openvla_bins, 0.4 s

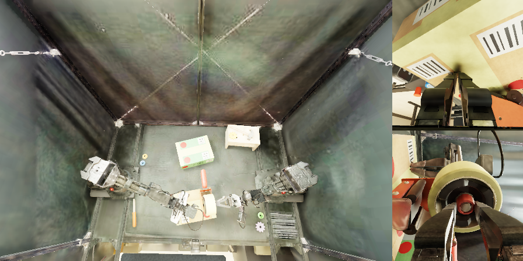R 100 378 874, -97 14 -19, 13 -35 -93, 23. L -40 443 939, 48 55 68, 37 -83 41, 0. Camera 1137, 1 -44 -90

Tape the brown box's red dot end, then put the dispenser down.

121 94 144 128 129 129 0 128 128 128 128 128 128 0
